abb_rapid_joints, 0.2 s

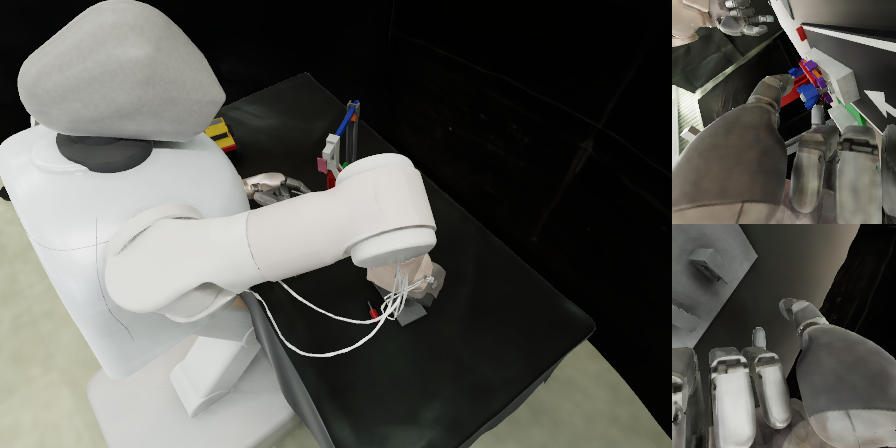R joints 122 -30 -83 101 38 -29 3, 464 -253 59, 27 63 -73, -24 78 58, 35, tips -47 -75 200, -44 -117 199, -22 -78 97, -3 -80 91, 16 -85 80. L joints 5 -41 40 109 -87 -38 -12, 359 52 62, 39 -84 -37, 83 49 -24, 39, tips -46 73 197, -45 122 197, -25 78 97, -3 80 93, 15 86 83. Camera -18 -594 950, 36 49 -79, 80 -61 -1
T_ROB_R: MoveAbsJ [121.9,-29.6,-83.5,101.1,37.9,-28.6,2.7], vmax, fine, tool0;
T_ROB_R: g_MoveTo 34.7;
T_ROB_R: Set_thumb [-47.0,-75.1,199.8];
T_ROB_R: Set_index [-43.9,-117.4,198.6];
T_ROB_R: Set_middle [-21.8,-78.3,97.3];
T_ROB_R: Set_ring [-2.6,-79.6,90.7];
T_ROB_R: Set_little [15.7,-85.5,80.2];
T_ROB_L: MoveAbsJ [4.6,-41.5,40.0,108.6,-87.3,-37.9,-12.4], vmax, fine, tool0;
T_ROB_L: g_MoveTo 39.4;
T_ROB_L: Set_thumb [-46.2,73.2,196.9];
T_ROB_L: Set_index [-44.7,121.8,197.5];
T_ROB_L: Set_middle [-24.6,78.4,97.5];
T_ROB_L: Set_ring [-2.9,80.1,93.4];
T_ROB_L: Set_little [15.0,85.5,82.9];

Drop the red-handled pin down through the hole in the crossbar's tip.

T_ROB_R: MoveAbsJ [124.2,-33.8,-87.0,102.9,27.1,-30.7,3.2], vmax, fine, tool0;
T_ROB_R: g_MoveTo 36.5;
T_ROB_R: Set_thumb [-46.8,-75.4,199.7];
T_ROB_R: Set_index [-43.6,-116.6,198.4];
T_ROB_L: g_MoveTo 41.6;
T_ROB_L: Set_thumb [-45.9,74.0,196.7];
T_ROB_L: Set_index [-44.6,121.6,197.4];
T_ROB_L: Set_middle [-24.7,78.4,97.4];
